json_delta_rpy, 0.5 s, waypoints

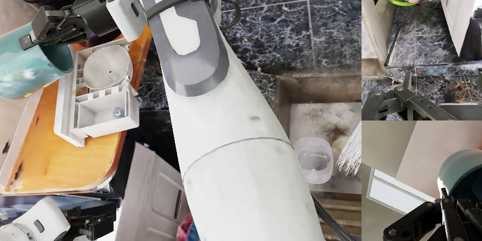R 467 278 887, -40 91 5, 42 23 -88, 5. L 241 274 589, 46 1 -89, 1 100 2, 88. Camera 165 -197 1218, 39 41 -83, 17 -91 -37

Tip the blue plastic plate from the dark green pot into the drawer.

{"right": {"position": {"x": 11.0, "y": 4.7, "z": 13.7}, "rotation": {"roll": 2.8, "pitch": -0.7, "yaw": -0.3}, "grip": 0.00}, "left": {"grip": 1.00}}
